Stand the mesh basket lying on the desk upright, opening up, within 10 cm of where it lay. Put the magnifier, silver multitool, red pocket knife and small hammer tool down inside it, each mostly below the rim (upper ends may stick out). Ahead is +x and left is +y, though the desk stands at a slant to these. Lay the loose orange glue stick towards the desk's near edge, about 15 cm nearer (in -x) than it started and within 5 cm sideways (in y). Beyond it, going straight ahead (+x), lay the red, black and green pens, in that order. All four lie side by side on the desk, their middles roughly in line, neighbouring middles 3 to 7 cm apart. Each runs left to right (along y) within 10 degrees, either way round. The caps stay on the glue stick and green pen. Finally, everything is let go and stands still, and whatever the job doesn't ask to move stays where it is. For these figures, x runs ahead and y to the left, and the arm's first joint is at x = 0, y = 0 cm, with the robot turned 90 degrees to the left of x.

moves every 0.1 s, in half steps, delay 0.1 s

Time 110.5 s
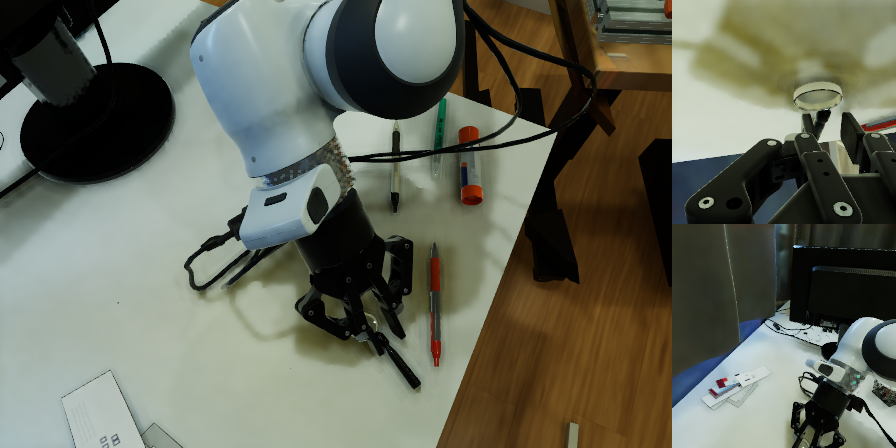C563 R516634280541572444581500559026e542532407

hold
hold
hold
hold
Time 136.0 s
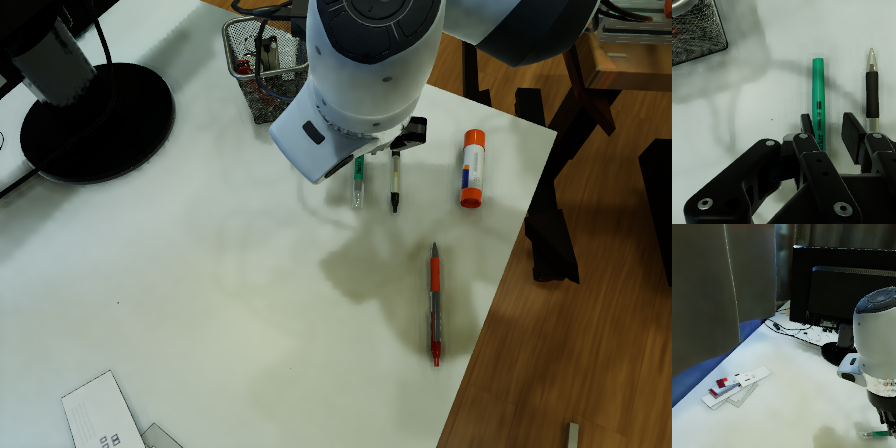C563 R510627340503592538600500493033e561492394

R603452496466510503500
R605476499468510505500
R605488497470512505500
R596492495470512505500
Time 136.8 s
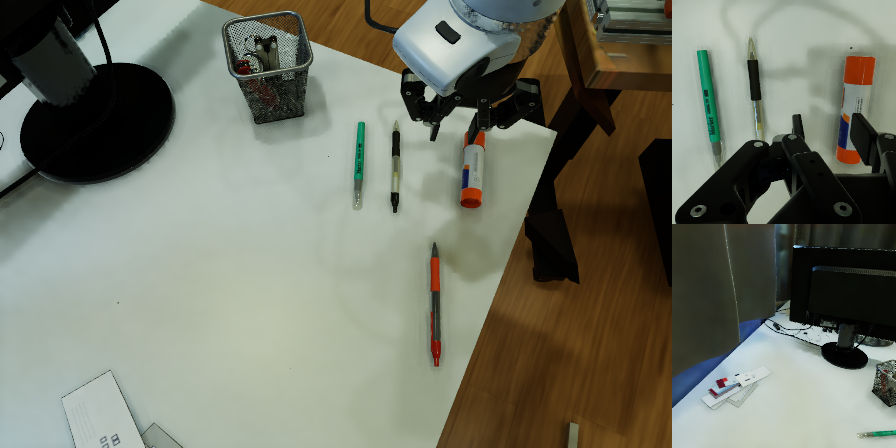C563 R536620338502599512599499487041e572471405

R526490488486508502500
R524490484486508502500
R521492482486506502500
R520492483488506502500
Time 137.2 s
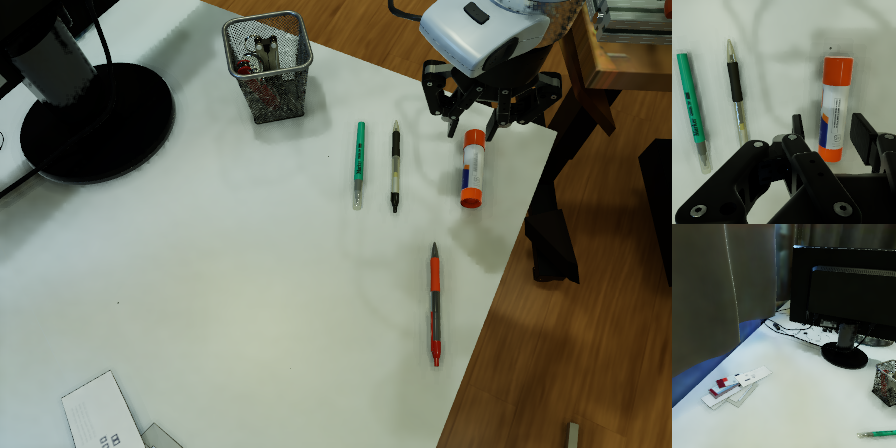C563 R541619338501600507599500486041e574468406

R518492483488506502500
R518492483488506502500
R515492481488506502500
R509492482492506501500
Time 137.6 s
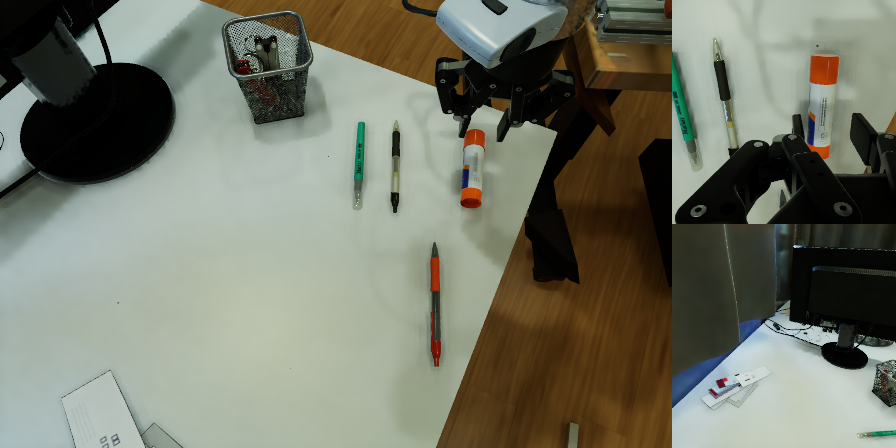C563 R544619338501600503599500485041e575467407

R503492483492506501500
R499492482494504501500
R499494482494504501500
R499494482494504501500
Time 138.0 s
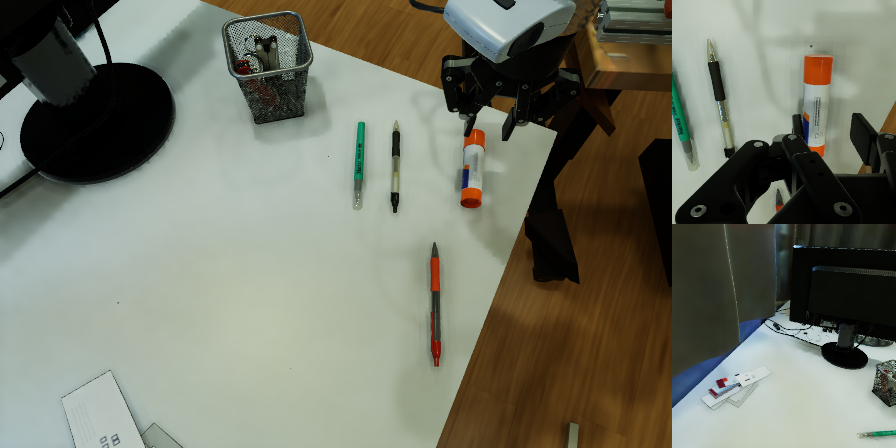C563 R545618338501600503599500484041e576466407

R497494482494504501500
R497496484
R498496490
R499498494
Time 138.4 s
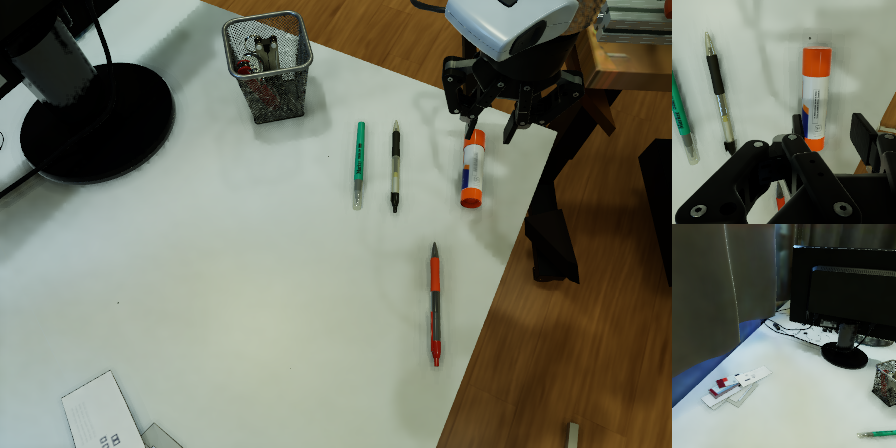C563 R545618337500600501599500483041e576466407

hold
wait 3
R500530500
R500552500
R500558500
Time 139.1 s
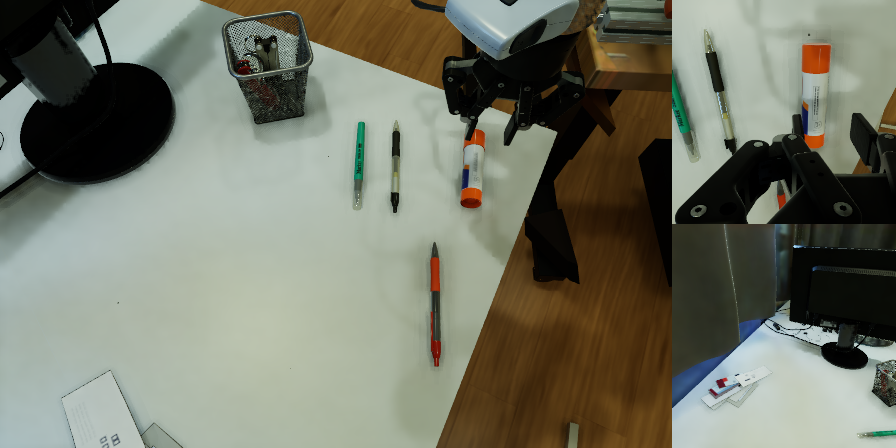C563 R545618336500600500598500482041e576467407

R498568502
R498566498
R495562495
R493556491
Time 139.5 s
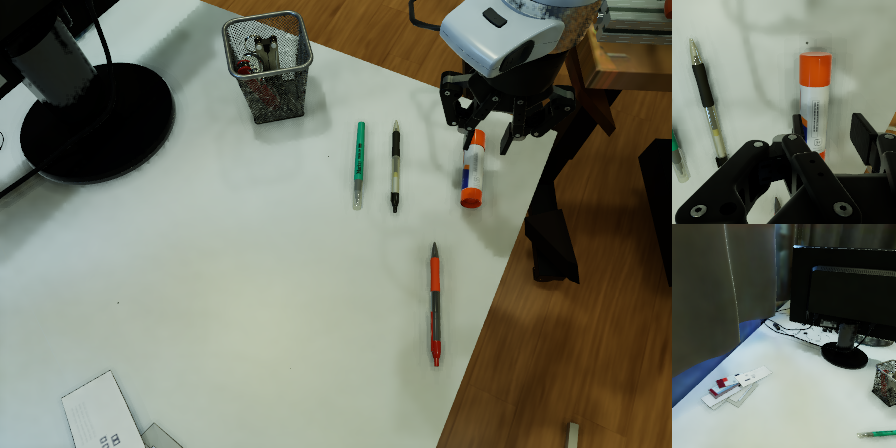C563 R546626337502600499598498481041e573470404

R490548489
R488540490
R488536490
R489536492
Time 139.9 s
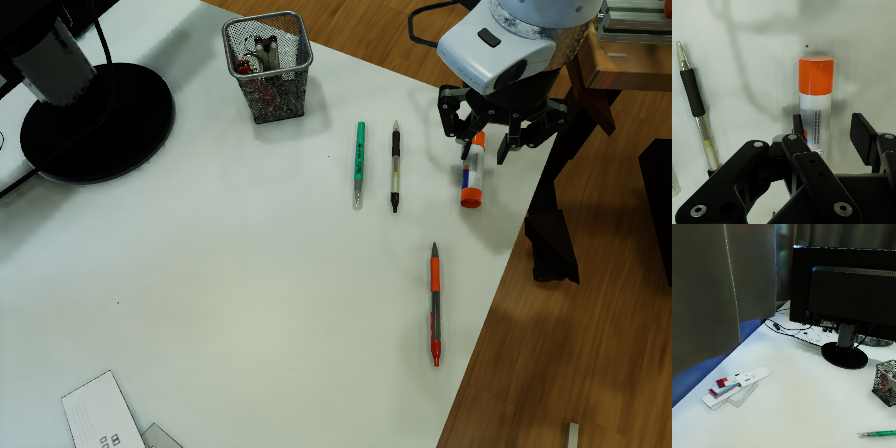C563 R547629337502600499598498481041e571473402

R489532492
R489534494
R489536494
R489532494
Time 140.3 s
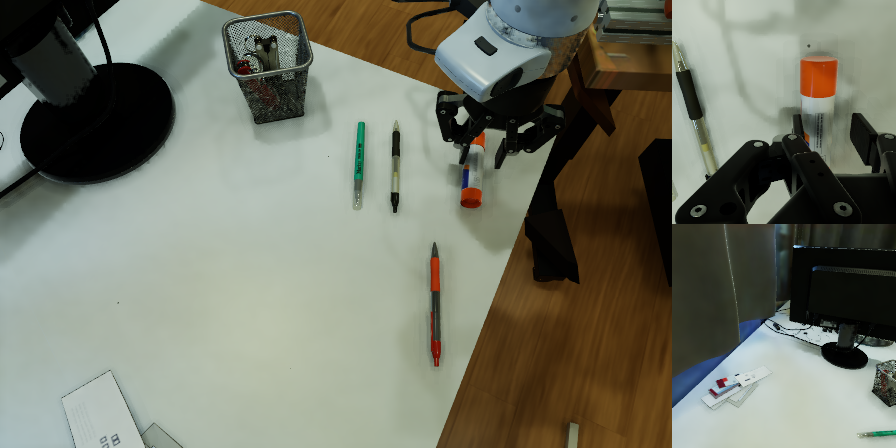C563 R546631337502600499598498481041e570475401

R491528493
R491524493
R491520493
R489520494
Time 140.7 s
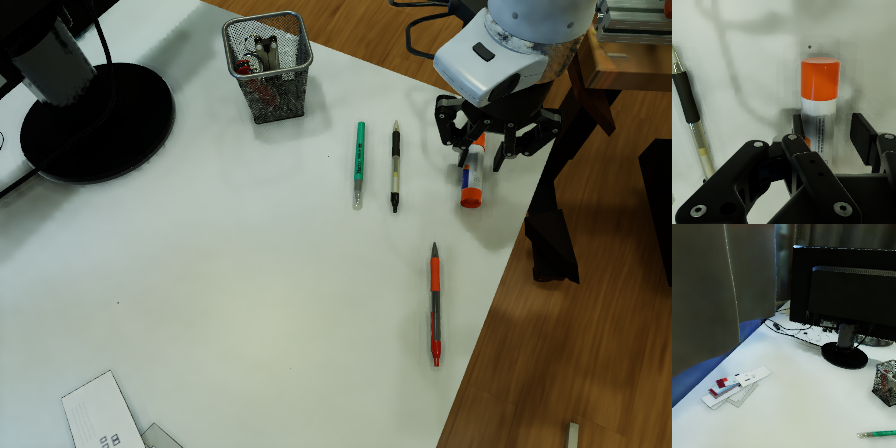C563 R547633337502600499598498481041e570476400

R489520494
R491518493
R495514495
R497508496
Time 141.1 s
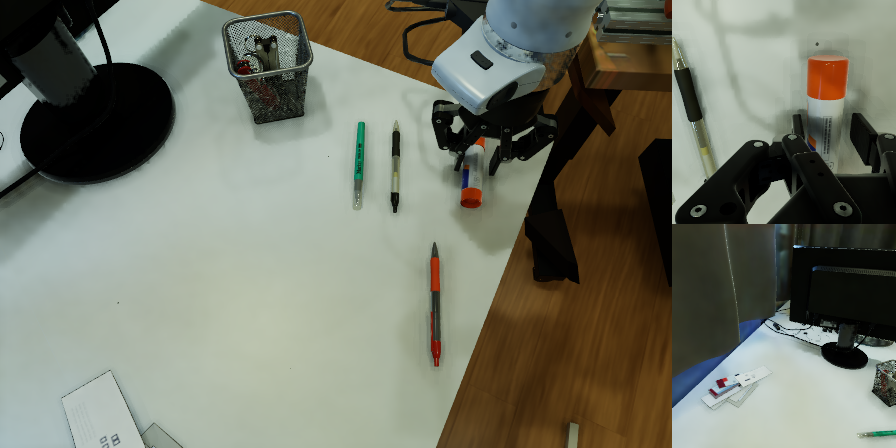C563 R545635336500600500598500483041e570477399

hold
hold
R500496502
R500496502
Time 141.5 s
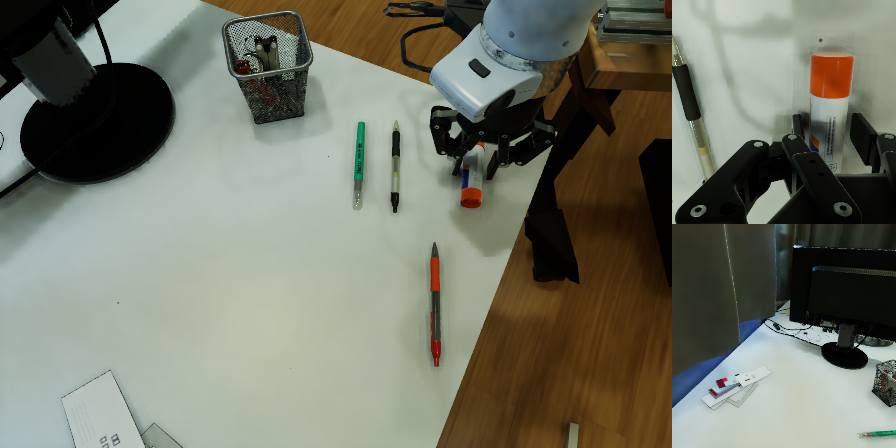C563 R545636336500600500599500483041e569478398

R500496502
R500496502
R501496504
R500496502
R500496502
R500496502
R501494504500500500460
R501494504500500500460
R501494504500500500462
R503494504500500500471
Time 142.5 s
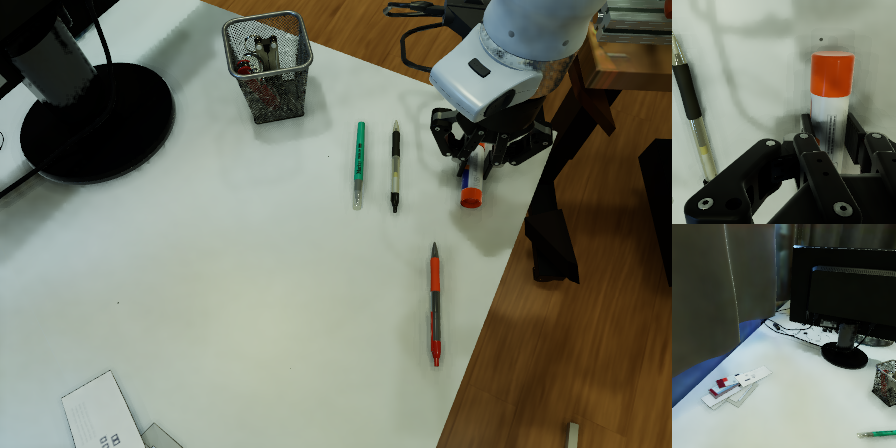C563 R545635336500600500599500483026e570477398

R503462504500500500474
R503430506500498500474
R502440512502488500474
R501462520504476497490
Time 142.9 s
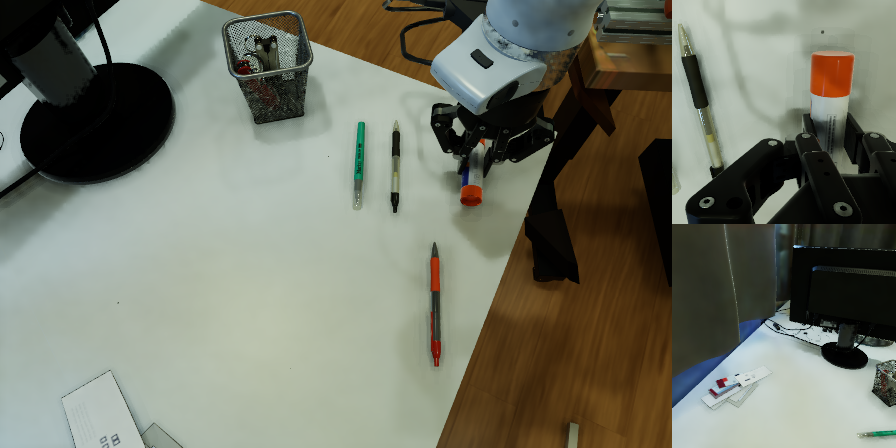C563 R544631335499600499599501483026e570476399

R505496521504478497490
R507518519503484495490
R510528513503490495490
R507530505501494496490
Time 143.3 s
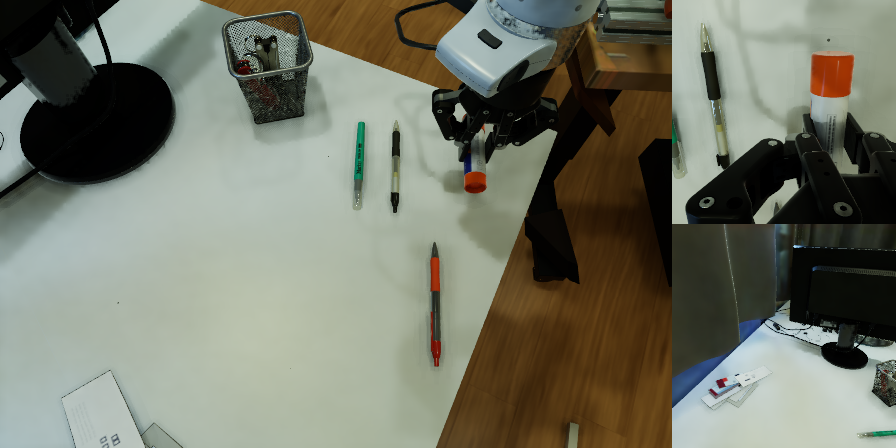C563 R544628337499600500600501490026e571473402

R504532501502494498490
R500534500
R497534496
R497532492
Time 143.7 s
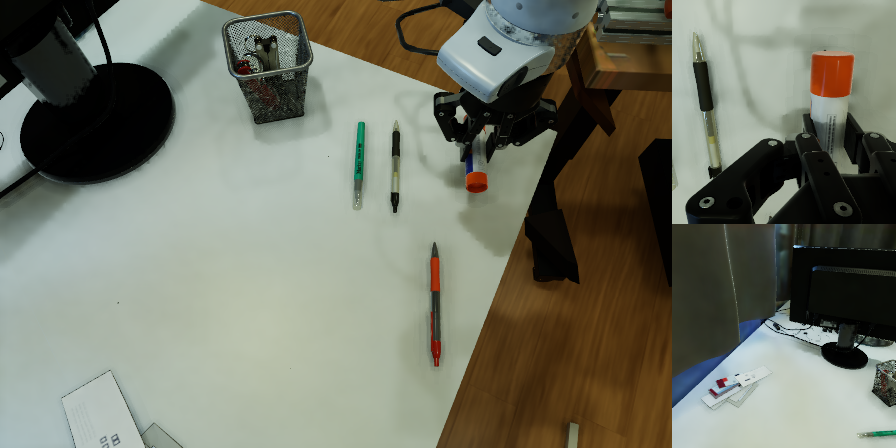C563 R545631339500600501600500492026e571474402

R498526488
R498520486
R496516485
R494516485
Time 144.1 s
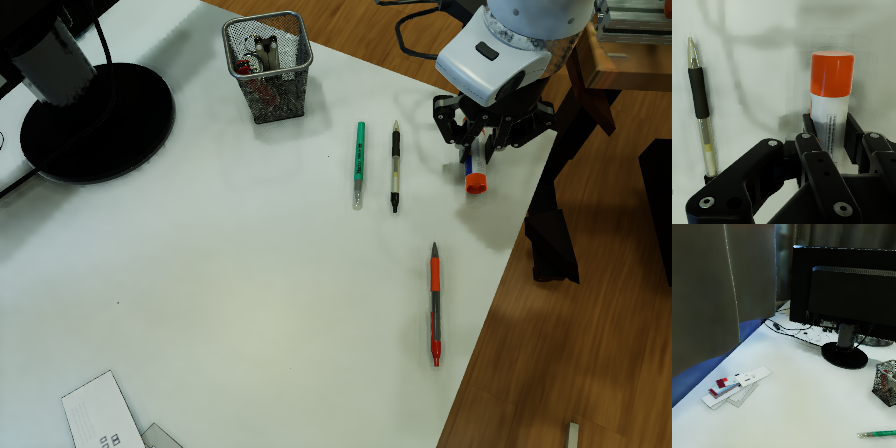C563 R545632339500600501600500492026e570475401

R496514488
R497512492
R497508496
hold
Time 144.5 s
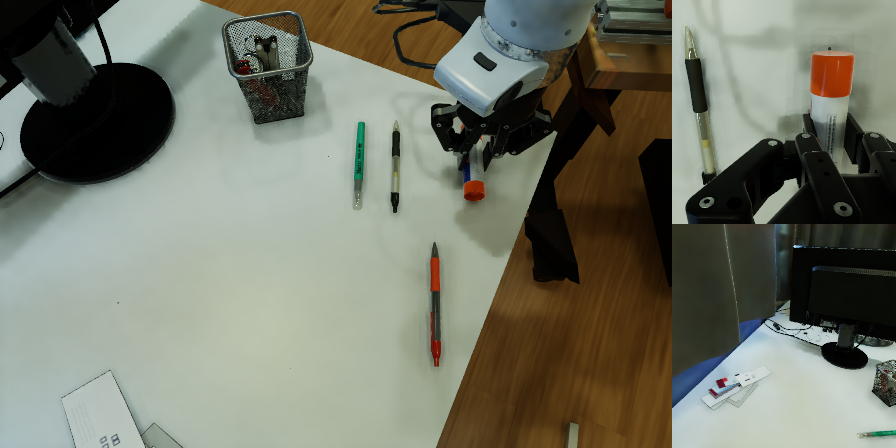C563 R545634337500600501600500493026e569477400

hold
hold
R502496502
R502496502
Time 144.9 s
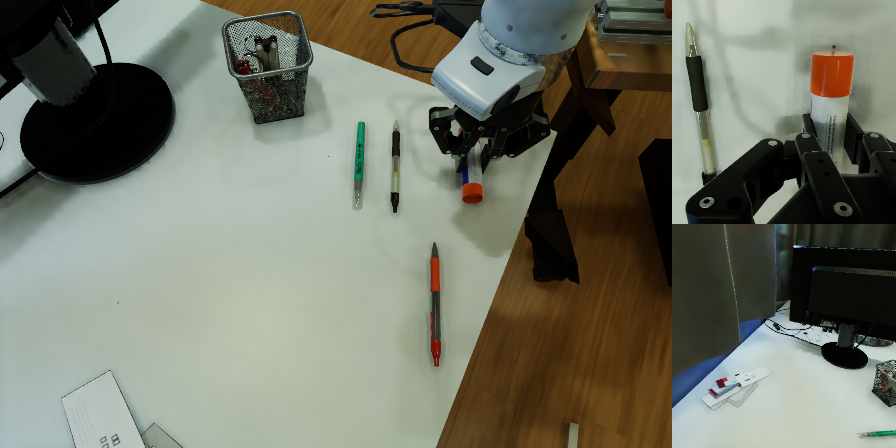C563 R544635337500600501600500493026e569477399

R502496502
R502496502
R502496502
R502496502
R502496502
R502496502500500500514
R502496502500500500514
R502496502500500500514
R502496502500500500507
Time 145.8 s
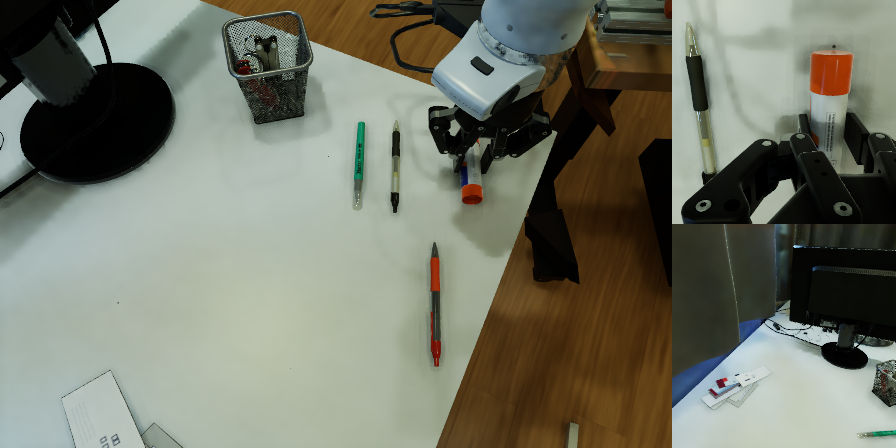C563 R544635337500600500600500493040e569477399

R502498502
R503498504
R503498504
R503500504
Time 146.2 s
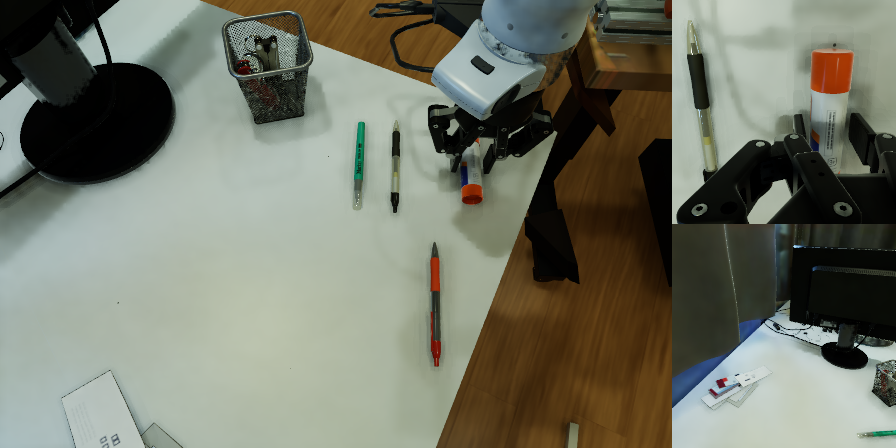C563 R544634337500600500600500493039e569477399

R503500504
hold
hold
R500468500
R500438500
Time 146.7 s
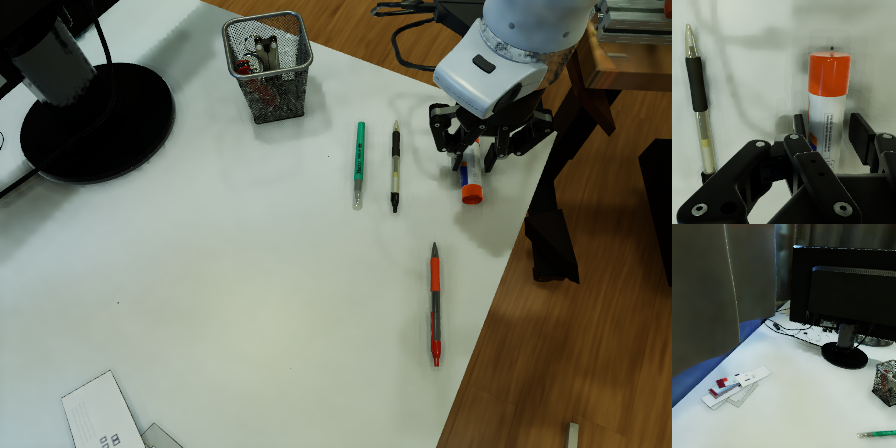C563 R545634337500600501600500494039e569476400

R490414473494502499486
R480404453492502499486
R474428435490502500489
R470458424489500498500
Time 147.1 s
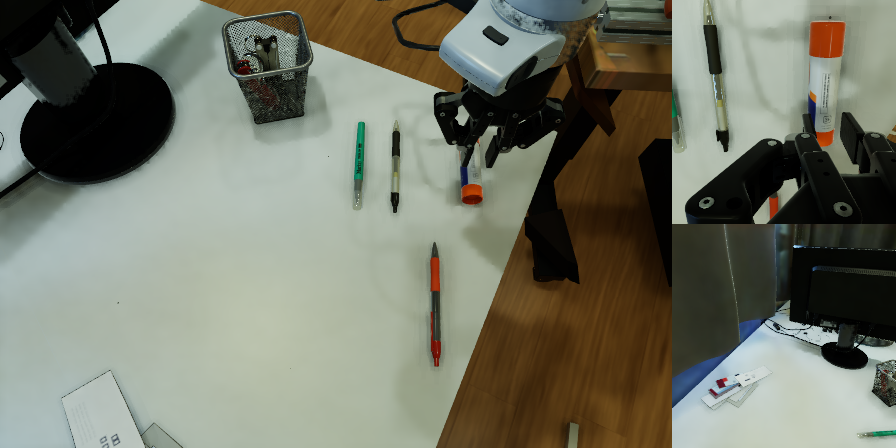C563 R543623332498600496600501493025e572472403

R469486420491500497500
R466502412491502495500
R463512405491502495500
R462516403491502495500
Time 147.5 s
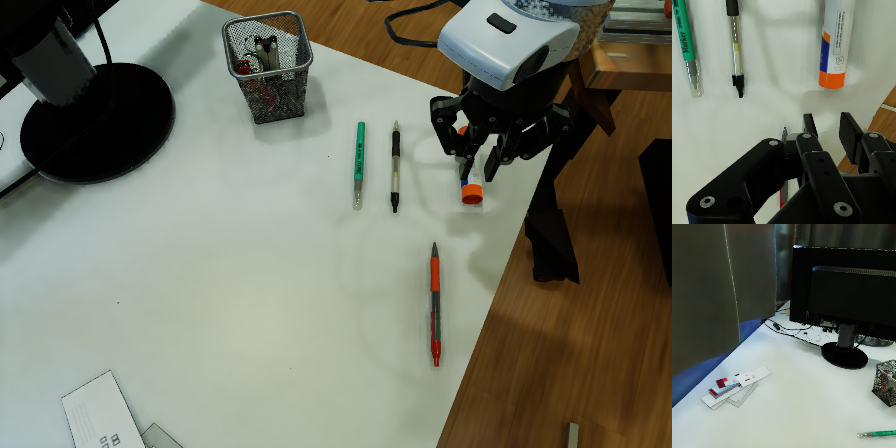C563 R539617321497599489600503494025e572471404

R462518401491502495500
R465520404493502495500
R469520410493502495500
R473520421495502495500
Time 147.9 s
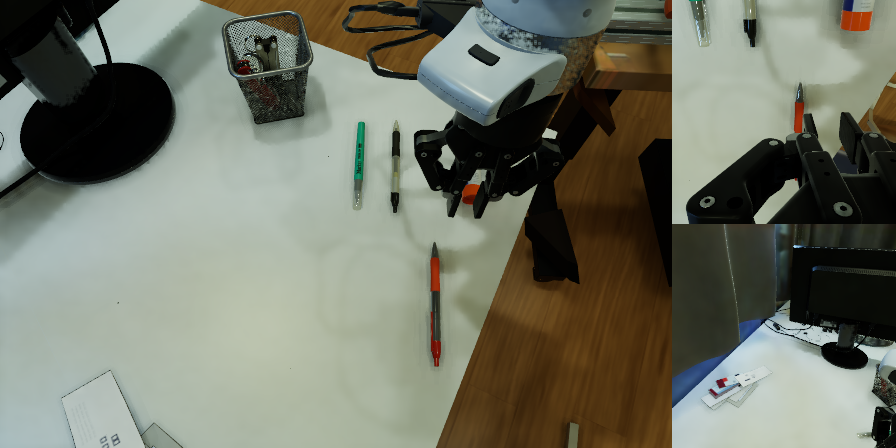C563 R534616309496599484600503493025e569476401

R481520442497502494500
R482520450499502494500
R483518456
R483518458499500494500
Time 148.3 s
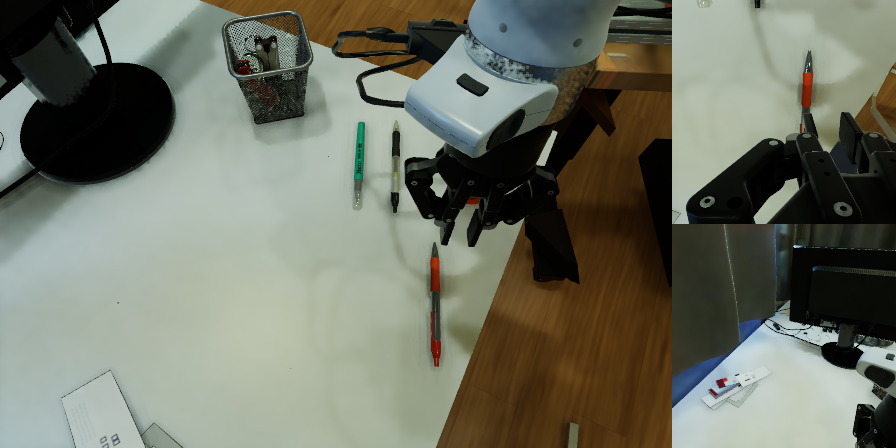C563 R532616302497598481600502493025e568480398

R485518460
R488518463499502494500
R488518465499502496500
R489518467
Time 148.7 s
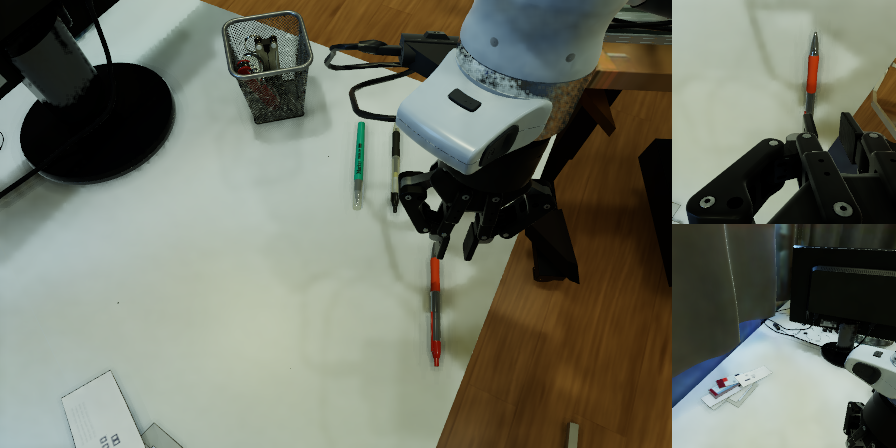C563 R531616298497598480600502493025e567482397

R489518469499502496500
R490518475
R489518482
R492518485
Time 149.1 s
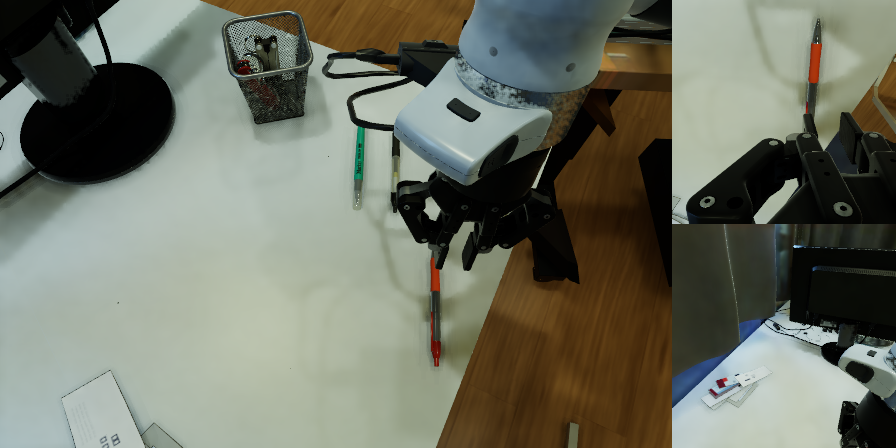C563 R530616296497598479600502493025e566483396

R492518485
R494518487
R494518487
R494516489
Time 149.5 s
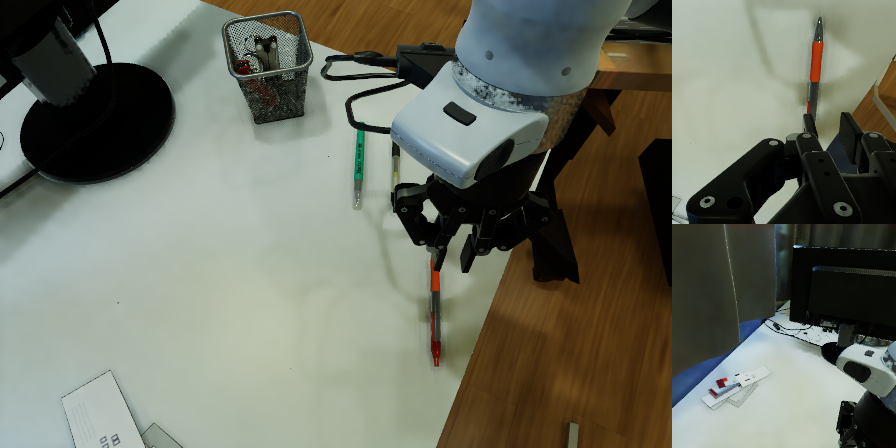C563 R530616296497598479600502493025e566484396

R496512490
R497506494
hold
hold
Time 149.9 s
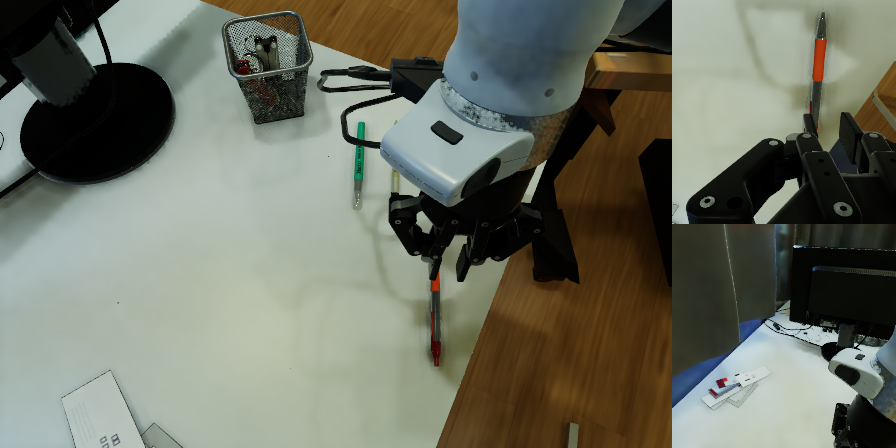C563 R529619294498598480600500492025e565486394

R500496502
R502496502
R501496504
R501496504
R501496504
R501496504
R501496504
R501496504
R503524504
R503546504
R505562503
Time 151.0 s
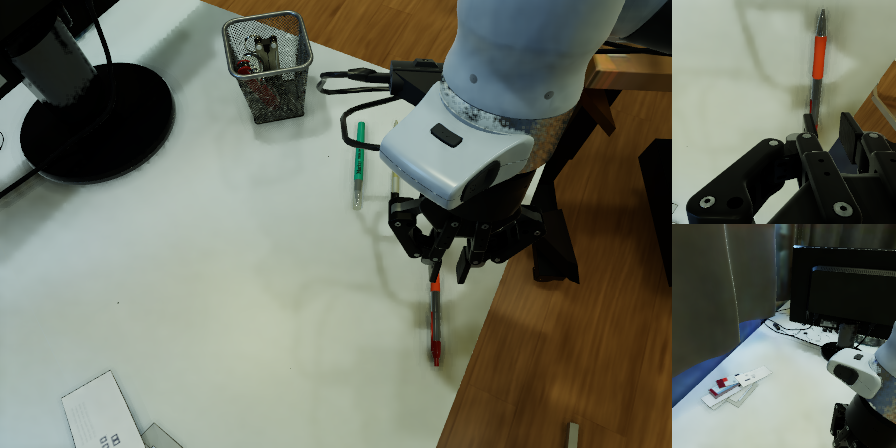C563 R529619294499598480600500492025e565487394

R502564502
R497560494
R492552489
R488546486495500505500
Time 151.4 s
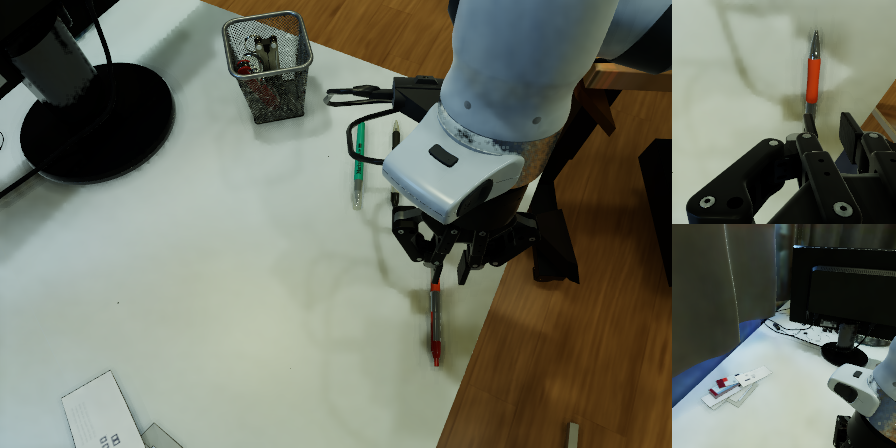C563 R531627296500598482600498492025e564490392

R488540486495500505500
R488536486495500505500
R488534486495498505500
R488534486497498505500
